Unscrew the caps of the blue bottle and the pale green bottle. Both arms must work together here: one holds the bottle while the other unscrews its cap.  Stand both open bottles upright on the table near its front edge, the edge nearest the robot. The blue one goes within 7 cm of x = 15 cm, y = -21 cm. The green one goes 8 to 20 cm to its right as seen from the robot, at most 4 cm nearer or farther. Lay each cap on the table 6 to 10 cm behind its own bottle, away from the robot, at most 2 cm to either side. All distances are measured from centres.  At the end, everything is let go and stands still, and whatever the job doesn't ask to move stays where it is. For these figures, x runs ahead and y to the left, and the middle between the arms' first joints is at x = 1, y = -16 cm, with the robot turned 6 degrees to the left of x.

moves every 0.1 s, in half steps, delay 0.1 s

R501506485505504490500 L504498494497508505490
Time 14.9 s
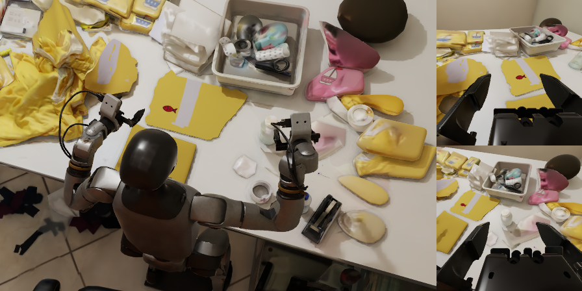C564 R549830426490561578599504510082e541828361 L435853460552532579584497446082e398857389

R504512467509508482500 L507496489493514511490
R510520434521520462500 L514494479486530521484
R515518409532528443500 L520490470480542530489
R515520396537542440493 L523490461476552537484
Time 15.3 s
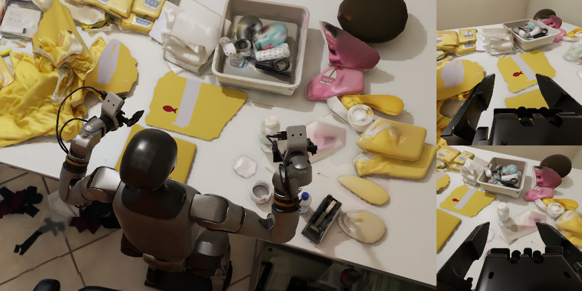C564 R549839416505558582600490501082e533837350 L437852457560543568574503433063e394851393

R516512400540552441493 L524492457472554538489
R511520417536566463490 L523494455471556539484
R503526430535572485494 L524492457469556540489
R482526457547570508491 L522494457470552537489
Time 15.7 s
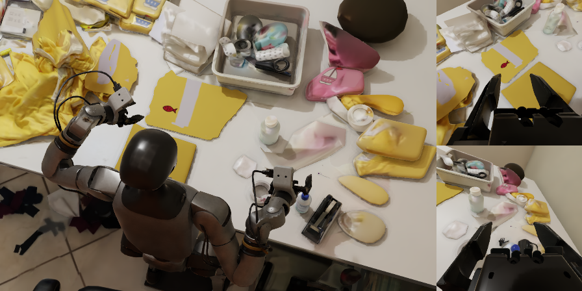C564 R553847397550540577586465463070e513845329 L442849450564567537544508411043e389834403

R483534461557580521494 L519498460469548535494
R488544456551580521494e463516497 L510506467473536528500
R487556447538578521500 L502512480480524523500
R488548456525560517500 L494514494488508514500
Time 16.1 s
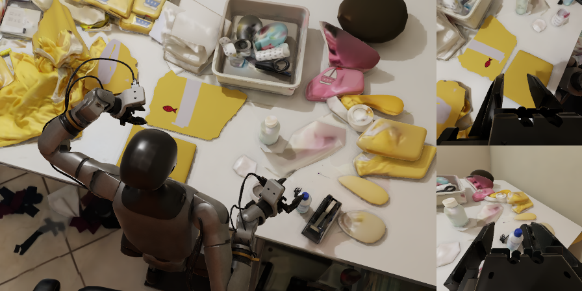C564 R553854389580526554558492419063e504836318 L446847443558581509517499401037e390821410

R486536469514540512500 L493504504496500508500
R490516482506518504500 L492500509
R493506492503508501500 L495494512
R495498497 L497492511506496498500
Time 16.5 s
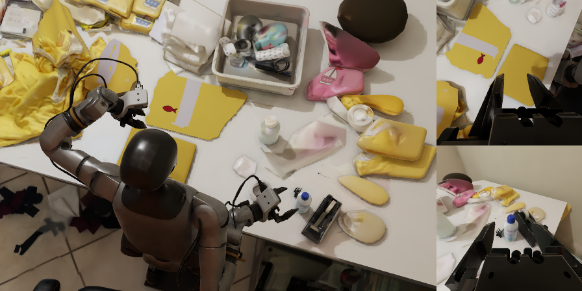C564 R551858386587527542544499410062e498843321 L446849442555583505515496401037e391820412

R495498497 L497492511506496498500
R496498499 L497492511
R496498499 L499494509
R496498499 L499496504
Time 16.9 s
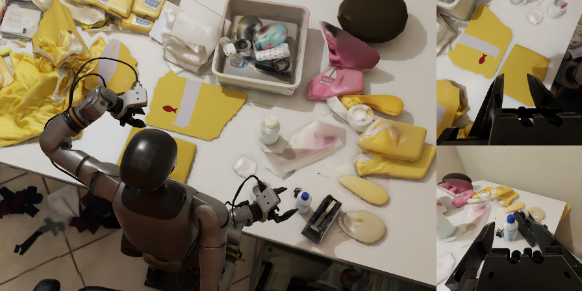C564 R551858386587527542543500410062e498843321 L445848443556583507517498401037e391820412

hold
hold
hold
hold
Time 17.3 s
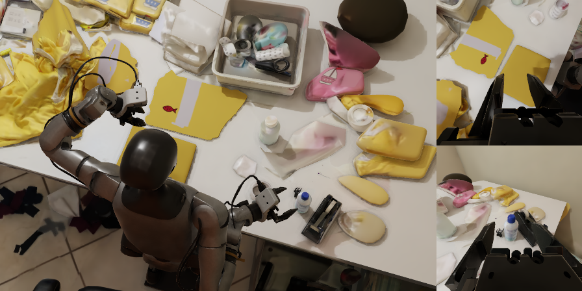C564 R551858386587527542543500410062e498843321 L445848443556582508517498401037e392819412

R507510502 L504500494501510504500
R514520506 L509500489503518510500
R532544515 L516504478505538522500
R542560520 L523510467505552530500
R553572521 L526514462508562537500
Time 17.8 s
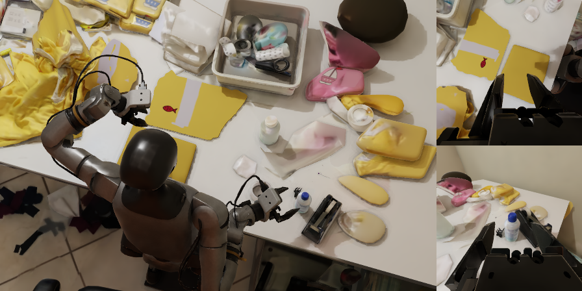C564 R555864388586527542544501410062e499846324 L449846441550586503497505400037e394817415

R554574518 L524518458509566541500
R549564514 L524518458510568543500
R541552510 L524516458510568543500
R529532505 L521514462509566541500e557458532
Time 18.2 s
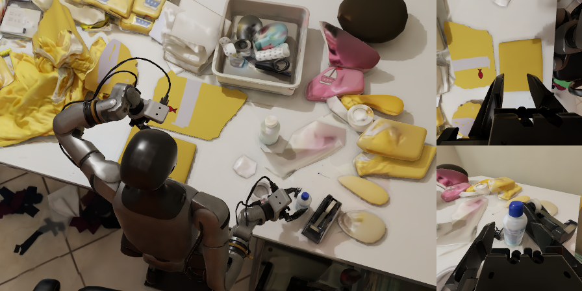C564 R562876392586528542544500410062e502852330 L455847433528596493455507411037e403812422

R520520504 L520512464509564541500e559454525
R511506503502500499465 L514514470504548532500
R509500501502500499465 L508516474500534525500
R507494502502500499478 L501508491500516513500
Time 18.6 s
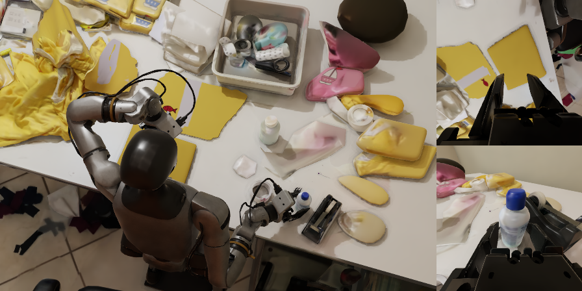C564 R564879392586528542544499410043e503853332 L458848428508599493429500430037e411807426

R507494502502502499485 L501502497500508506500
R503482501502502499485 Le502478493
R500470500502500499485 Le501474491
R494446500 L498504494
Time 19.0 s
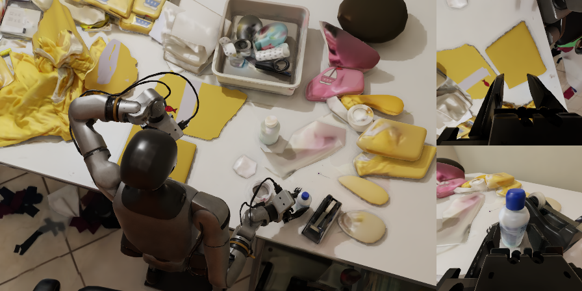C564 R563877392586529542544500410043e503853331 L459847429506600495426501433037e412805426

R492432494 L498508494
R491434497
R493446498 Le501476491
R498468501 Le501476491
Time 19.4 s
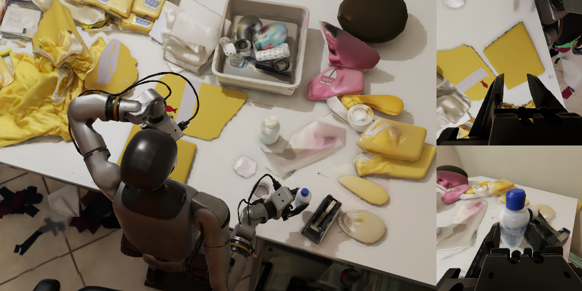C564 R562868391586528542544500410043e504850328 L458848428505600493426499433037e412803425

R502484499
R504494499 L497504499
R504494499
R504494499
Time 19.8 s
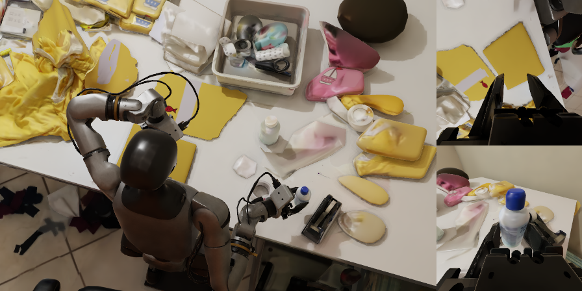C564 R561866391586528542544500410043e505849328 L458848428504600492426498432037e412801425

R504494499
R502496499
hold
hold
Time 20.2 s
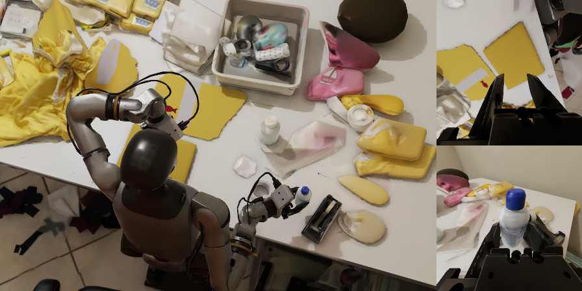C564 R562866391586528542544500410043e505849327 L458848428504600492426498432037e412801424

hold
R483498506501490497490
R466498511502480499490
R426498524502454499490
R396496536502436499490
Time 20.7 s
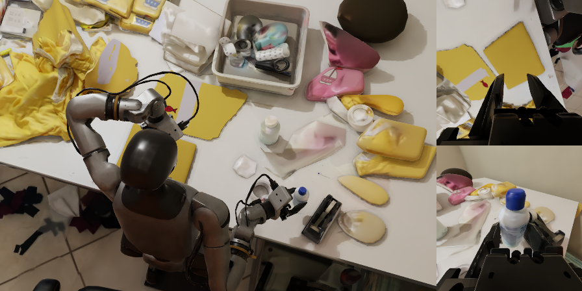C564 R557866392582528551553499415043e503845324 L458848428504600492426498432037e412800424

R369492542502422499490 Le501480491
R356490549506414500490 Le503478491
R350490549507412502490 L502504493499510503500
R350492544505412503490 L507510489499522503500
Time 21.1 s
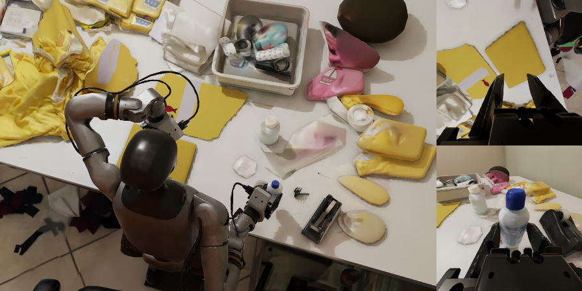C564 R531864399543527586590499456043e503835318 L459848427504600492424498435037e413798424

R358498535503416501490 L520506485504550501500
R364502529501418502490 L529504480508572499500
R373506522501422504490 L536504476511590501500
R378506520499422504490 L540502474512596498500e538488507
